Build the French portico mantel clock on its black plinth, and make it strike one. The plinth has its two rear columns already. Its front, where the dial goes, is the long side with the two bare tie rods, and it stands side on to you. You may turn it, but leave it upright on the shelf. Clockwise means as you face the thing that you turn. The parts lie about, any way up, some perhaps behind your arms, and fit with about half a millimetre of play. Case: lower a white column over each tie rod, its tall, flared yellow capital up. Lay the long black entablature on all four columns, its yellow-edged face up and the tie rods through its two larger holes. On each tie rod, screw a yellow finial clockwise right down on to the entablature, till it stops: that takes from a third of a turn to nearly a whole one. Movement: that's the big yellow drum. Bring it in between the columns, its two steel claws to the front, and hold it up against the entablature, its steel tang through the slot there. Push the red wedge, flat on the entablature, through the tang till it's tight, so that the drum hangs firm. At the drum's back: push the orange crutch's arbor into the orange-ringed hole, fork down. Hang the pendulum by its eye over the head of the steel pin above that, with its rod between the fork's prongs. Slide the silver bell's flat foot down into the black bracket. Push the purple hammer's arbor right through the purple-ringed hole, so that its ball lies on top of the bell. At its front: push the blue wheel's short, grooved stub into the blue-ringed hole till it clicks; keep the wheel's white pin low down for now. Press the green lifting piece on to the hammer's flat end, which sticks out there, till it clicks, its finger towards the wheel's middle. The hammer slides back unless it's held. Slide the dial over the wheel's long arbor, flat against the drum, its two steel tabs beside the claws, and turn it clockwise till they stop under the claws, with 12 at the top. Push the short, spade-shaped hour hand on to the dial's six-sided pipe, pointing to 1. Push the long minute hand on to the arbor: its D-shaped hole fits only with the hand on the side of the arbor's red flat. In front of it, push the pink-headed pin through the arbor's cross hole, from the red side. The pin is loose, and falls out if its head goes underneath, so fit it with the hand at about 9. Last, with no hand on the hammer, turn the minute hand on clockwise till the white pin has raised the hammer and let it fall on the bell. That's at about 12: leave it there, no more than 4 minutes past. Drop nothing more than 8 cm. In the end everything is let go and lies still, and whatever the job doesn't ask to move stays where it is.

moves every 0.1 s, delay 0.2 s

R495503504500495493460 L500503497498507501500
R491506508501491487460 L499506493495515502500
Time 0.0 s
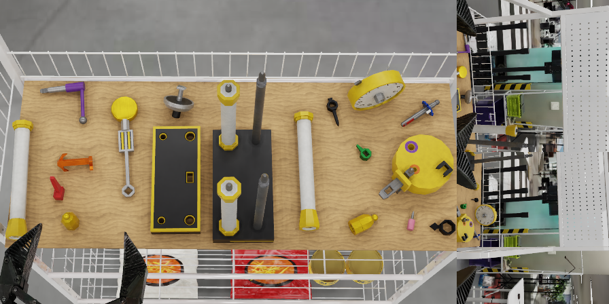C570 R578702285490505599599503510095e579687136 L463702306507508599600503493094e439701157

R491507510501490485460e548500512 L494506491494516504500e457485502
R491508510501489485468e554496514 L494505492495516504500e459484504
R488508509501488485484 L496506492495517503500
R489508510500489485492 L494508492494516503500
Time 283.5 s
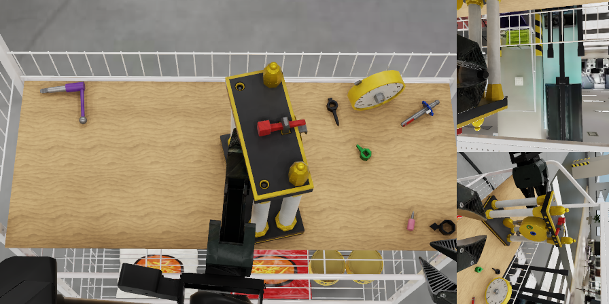C570 R562711297427534560563499577020e645641198 L506714335506499600501400499012e447664256

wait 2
L500501499
L500503498
L500505499
L500506500
L500507500
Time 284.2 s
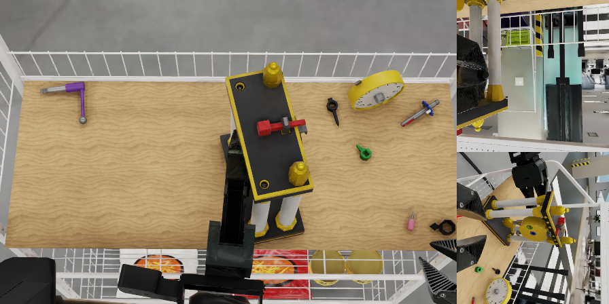C570 R562711297427534560563499577020e645641198 L506715335507499600501400499012e447664256

L500508499
L500500500
L500500500500500500490
L500498501
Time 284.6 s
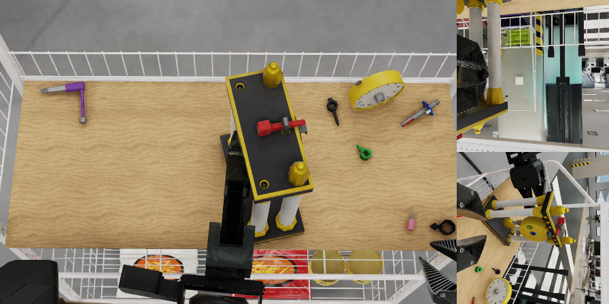C570 R562711297427534560563499577020e645641198 L506716335507498600501400498012e447665255

hold
hold
hold
L499499500
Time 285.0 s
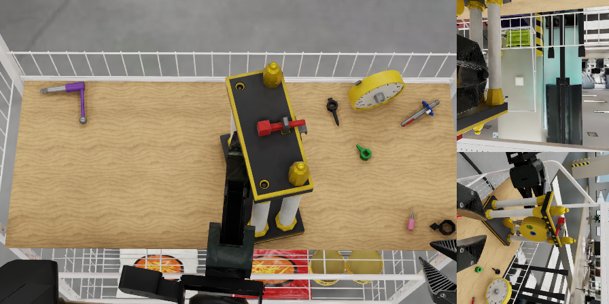C570 R562711297427534560563499577020e645641198 L506716335507498600500400498012e447665256

L499498500499500501490
hold
L500499500
L499502500
L499504500e498507496
L499506500e498509496
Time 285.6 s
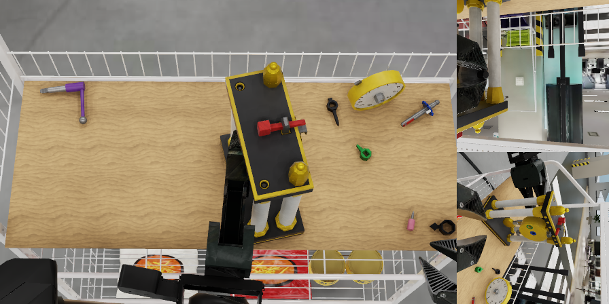C570 R562711297427534560563499577020e645641198 L506715335507499600501400498012e447665256

L499508499
L499506500
L500505500
L500506500
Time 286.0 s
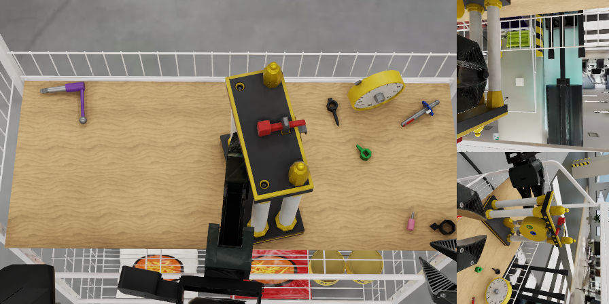C570 R562711297427534560563499577020e645641198 L506717335507499600501400499012e446667255

L500505500
L499504500
L499504500
L500500500
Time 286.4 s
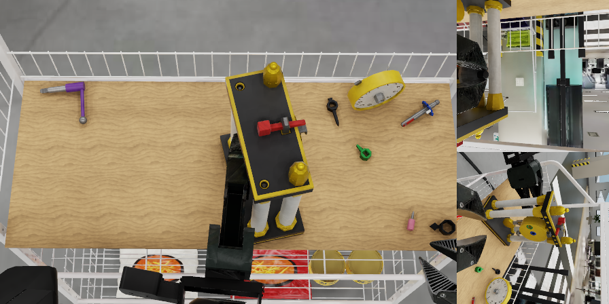C570 R562711297427534560563499577020e645641198 L506718335507498600501400498012e447667254

L500500500500500500490
hold
hold
hold
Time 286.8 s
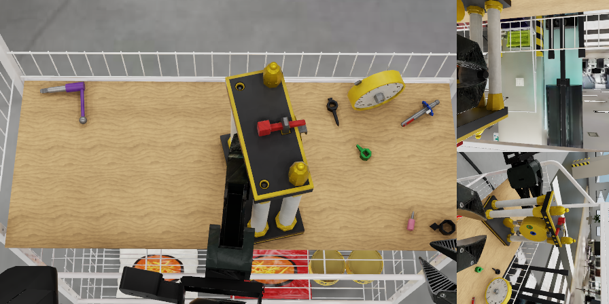C570 R562711297427534560563499577020e645641198 L506718335507498600501400498012e447667254

hold
L500500500500500500514
L500500500500500500513
L500500500500500500511
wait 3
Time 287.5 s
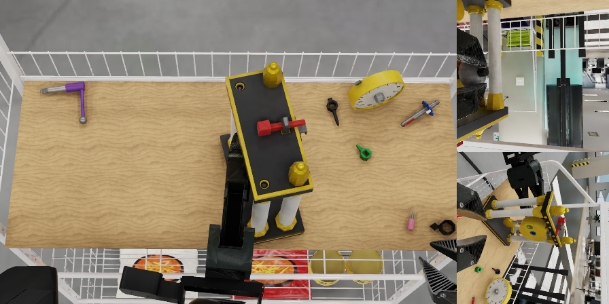C570 R562711297427534560563499577020e645641198 L506718335507498600501400498023e447667254

hold
L497501498
L495501496
L491501492
L489501490
L490502491
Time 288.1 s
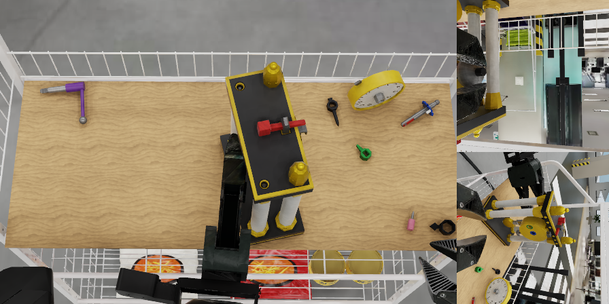C570 R562711297427534560563499577020e645641198 L505718334507498600501400497023e445667254

L493502492
L495501494
L495501495
L495501494e492505496
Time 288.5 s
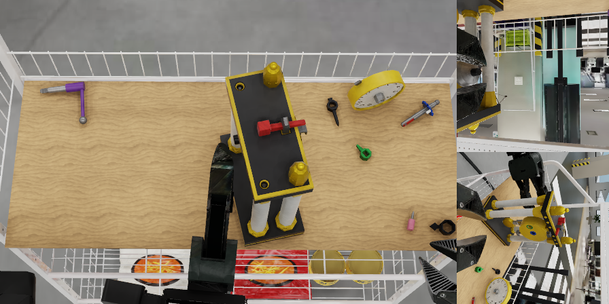C570 R562711297427534560563499577020e645641198 L501718331507498600501400498023e441668253

L494502494e491505495
L495502494
L497500497
hold
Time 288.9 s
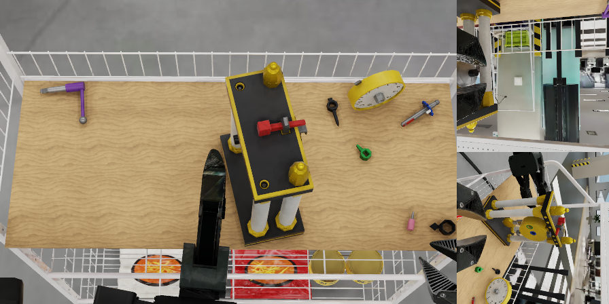C570 R562711297427534560563499577020e645641198 L499718329507498600501400498023e438669252

hold
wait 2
L493503503497496494500
L486506507494493488500
L482506509492492486500
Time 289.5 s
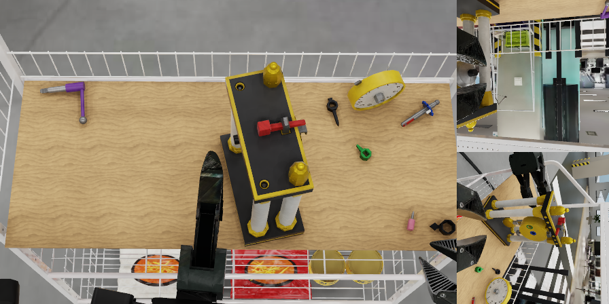C570 R562711297427534560563499577020e645641198 L498718328506499600499400499023e437669251

L482506509492491486500
L484506509493491485500
L484507509493491485500
L481507510493491486500
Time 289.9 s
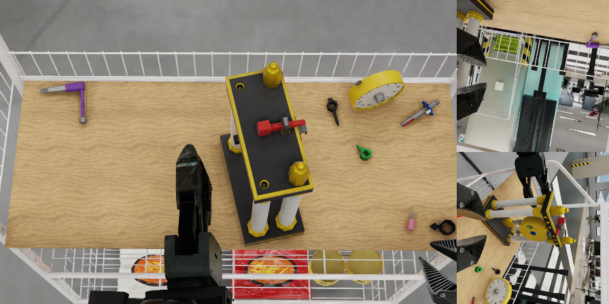C570 R562711297427534560563499577020e645641198 L491721331495509599478403508023e433670250

L482506510493491486500
L482506510493491486500
L483506510493492486500
L482507509492491486500
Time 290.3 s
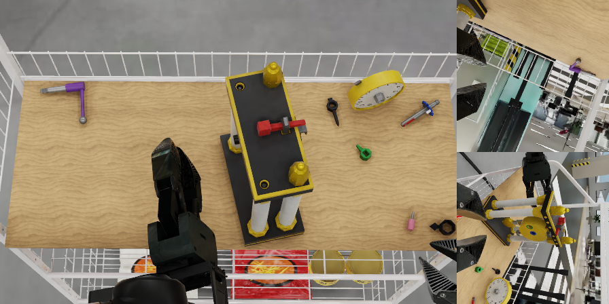C570 R562711297427534560563499577020e645641198 L484724335485521597456411513023e428670247

L481507509492491486500
L483505510493491485500
L481506510493491486500
L482506510493491486500
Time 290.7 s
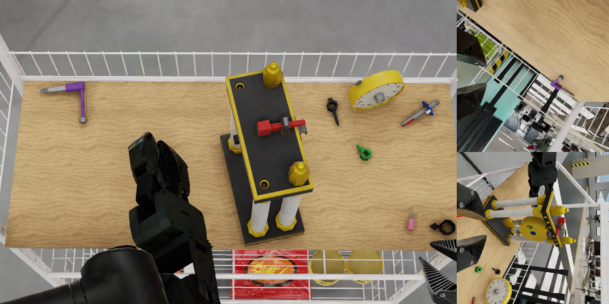C570 R562711297427534560563499577020e645641198 L477727338480535591437424515023e424670246

L481506510493491486500
L482506510493491486500
L482506510493491486500
L482506510493491486500
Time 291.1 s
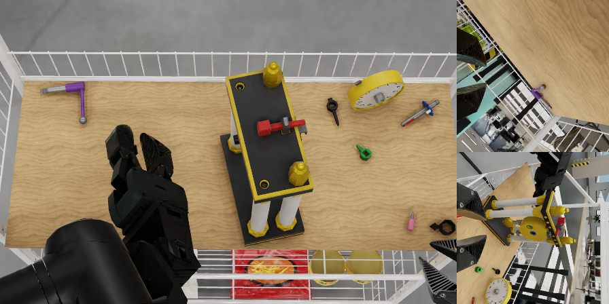C570 R562711297427534560563499577020e645641198 L470730342478549584420441513023e420669244

L481506510493491486500
L481507510493491486500
L480507509493491486500
L480506509493491486500
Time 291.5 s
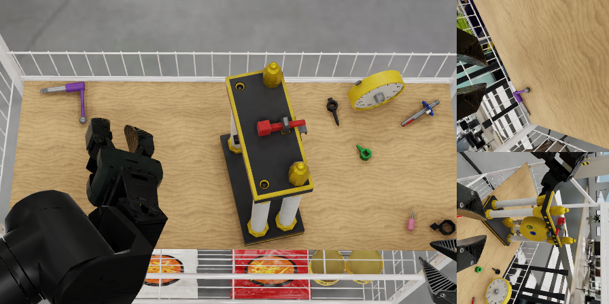C570 R562711297427534560563499577020e645641198 L463733345480562576408461508023e418668243

L481506510493490486500
L481506510493490486500
L481506510493491486500
L482505511493491487500
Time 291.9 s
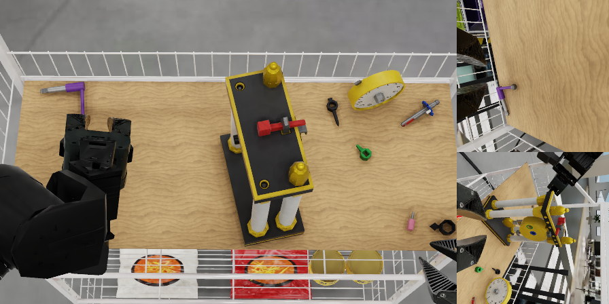C570 R562711297427534560563499577020e645641198 L456736348486574566402482498023e416667242

L483505510494492488500
L490503508496495492500
L494505506498497496500
L500505506499498497500
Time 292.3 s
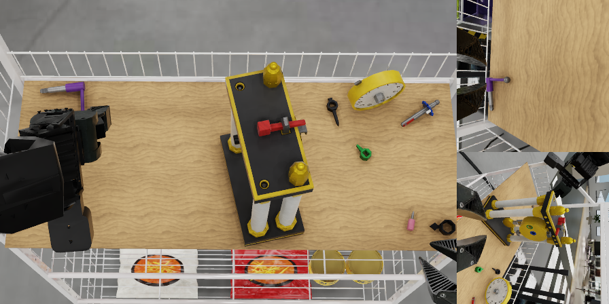C570 R562711297427534560563499577020e645641198 L449739351493581558401500488023e417665244

L498506505
L498505506499499499500
L499505505
L499505505500500498500
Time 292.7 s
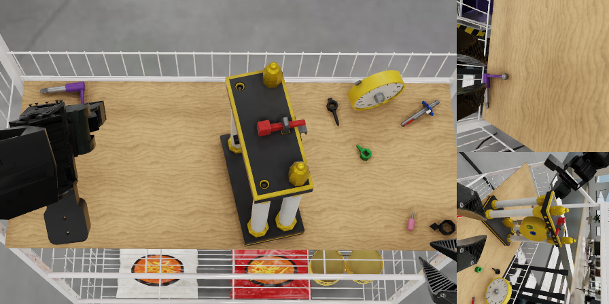C570 R562711297427534560563499577020e645641198 L448741353494582556401503485023e418665245

L499505504
L498503503
L502500501
hold
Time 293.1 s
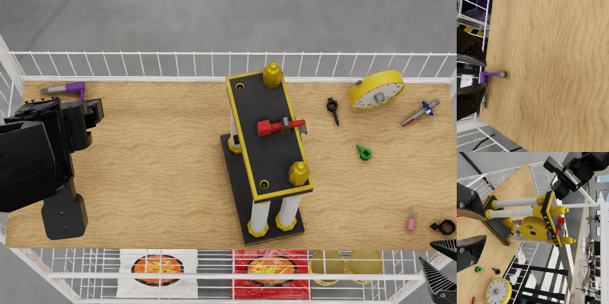C570 R562711297427534560563499577020e645641198 L447743355496583556401505485023e420665246

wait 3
L501507506
L501514512499499500500
L499517511
L496514510
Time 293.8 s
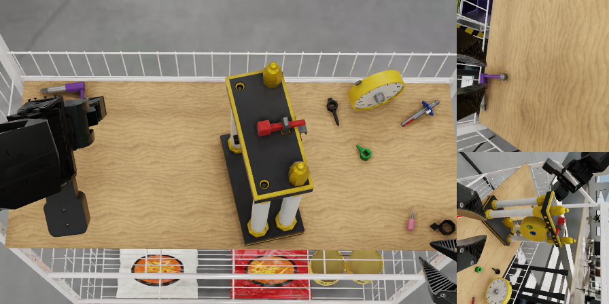C570 R562711297427534560563499577020e645641198 L448745357496583556401506485023e422665247

L495511506
L497508504
L498505504
L499504503
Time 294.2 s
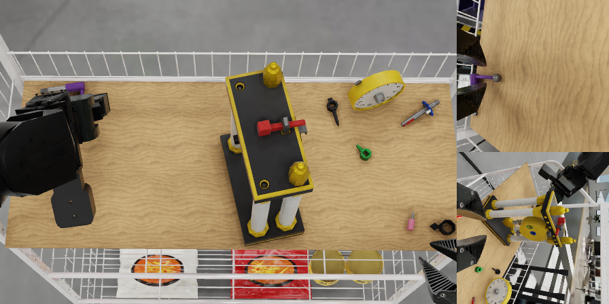C570 R562711297427534560563499577020e645641198 L447750360496583556401505484023e429665251

L499502502
L499502500
L499501500500500500482
L499501500500500500482
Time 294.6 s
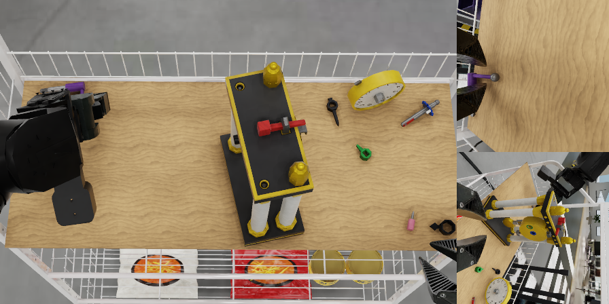C570 R562711297427534560563499577020e645641198 L447751361495583555401505484023e431665252

L499501500500500500487
hold
hold
hold
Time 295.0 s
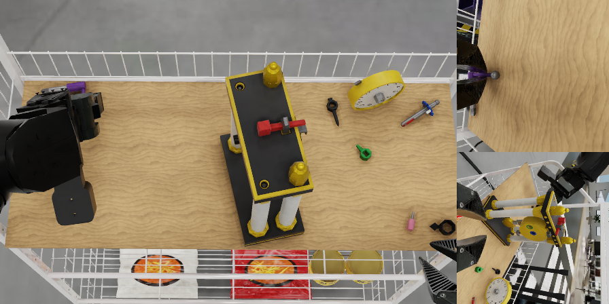C570 R562711297427534560563499577020e645641198 L447751361495583556401505484004e431665252

hold
L499496498
L500492497
L501482495
L503476493
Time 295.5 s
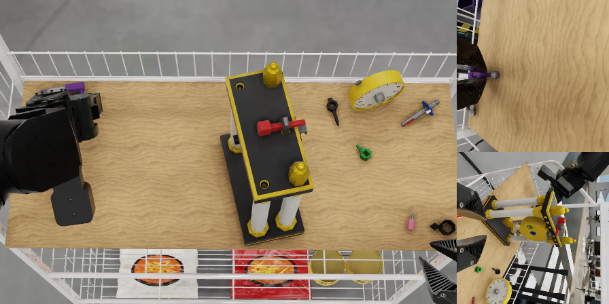C570 R562711297427534560563499577020e645641198 L446751360495583555401505484004e430665251

L503483496
L505494499
L503500499
hold
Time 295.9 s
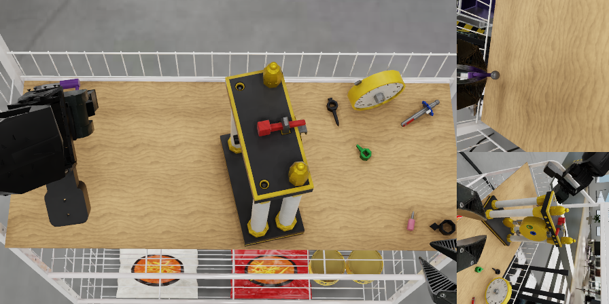C570 R562711297427534560563499577020e645641198 L447744359495583556401505484004e425664249

hold
L502490498502503501500
L503481495503505502500
L505485492507509504500
L510494488510513506500
